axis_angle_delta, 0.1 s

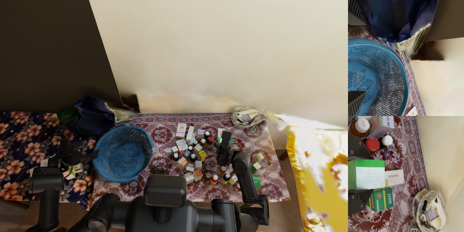R 495 -322 138, 68 -11 -73, -16 -99 0, 47. L 375 447 249, 75 -30 -59, -39 -92 -1, 108. Camera -114 -42 1305, 57 3 -82, 6 -100 1

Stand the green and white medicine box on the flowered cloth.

right position: 0.1 -0.1 0.3; rotation: -0.34 -0.94 0.03 0.5; gripper: 0.1
